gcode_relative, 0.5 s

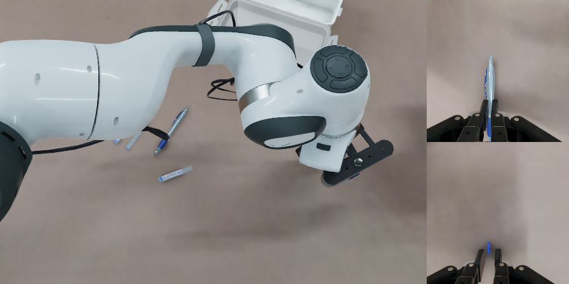R 439 -539 15, 0 -1 -100, 100 3 0, 17. L 352 -240 19, 11 -22 -97, -42 88 -24, 8. Camera 0 -3 799, 43 -1 -90, 0 -100 1

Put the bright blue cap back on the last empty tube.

T1 G91 G1 X0.0 Y0.4 Z-0.3 A0.0 B0.0 C0.0 S17.0
T2 G91 G1 X-1.0 Y2.2 Z-0.3 A0.3 B0.1 C-0.1 S5.5
